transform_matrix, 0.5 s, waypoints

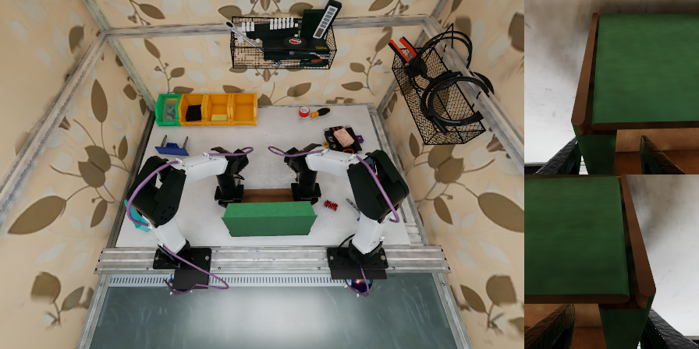R 192 -135 41, -33 1 -95, -1 -100 -1, 40. L 185 135 46, -33 -5 -94, 2 -100 5, 39. Camera -114 -4 840, 49 3 -87, 0 -100 -4
right matrix: 0.946 -0.007 -0.325 0.192 -0.005 -1.000 0.008 -0.135 -0.325 -0.006 -0.946 0.041; gripper: 0.040
left matrix: 0.945 0.023 -0.326 0.185 0.006 -0.999 -0.052 0.135 -0.326 0.047 -0.944 0.046; gripper: 0.039

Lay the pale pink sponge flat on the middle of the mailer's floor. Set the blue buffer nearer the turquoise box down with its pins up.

right matrix: 0.949 0.014 -0.315 0.227 0.018 -1.000 0.010 -0.144 -0.315 -0.015 -0.949 0.115
left matrix: 0.950 0.018 -0.313 0.220 0.004 -0.999 -0.043 0.150 -0.313 0.039 -0.949 0.119; gripper: 0.040
